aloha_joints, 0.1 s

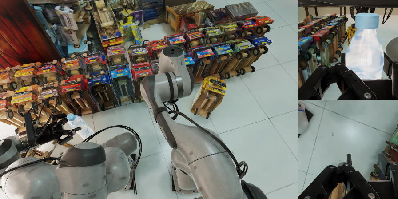R joints 4 -50 19 -144 15 95 67, 262 -44 382, 0 0 -100, 78 63 0, 49. L joints 33 -30 59 -141 -29 57 -46, 114 357 412, 47 -88 -9, -88 -47 -1, 60. Camera -155 21 1142, 48 2 -88, 4 -100 0
[0.581, -0.523, 1.034, -2.465, -0.506, 1.000, -0.806, 0.69, 0.073, -0.874, 0.334, -2.505, 0.258, 1.649, 1.169, 0.57]

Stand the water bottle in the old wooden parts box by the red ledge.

[0.600, -0.499, 1.114, -2.391, -0.493, 0.948, -0.813, 0.23, 0.073, -0.874, 0.334, -2.505, 0.258, 1.649, 1.169, 0.57]
